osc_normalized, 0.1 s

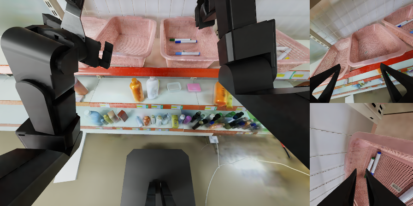R 809 -183 114, 74 0 -67, -66 -21 -72, 22. L 529 216 171, 93 0 -37, -15 -91 -39, 99. Base. Camera 218 26 338, 50 0 -87, 1 -100 0

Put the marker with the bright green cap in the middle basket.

[-0.015, -0.100, 0.040, -0.007, -0.042, -0.003, 0.57, 0.000, 0.000, 0.000, 0.000, 0.000, 0.000, -0.98, 0.000, 0.000, 0.000]
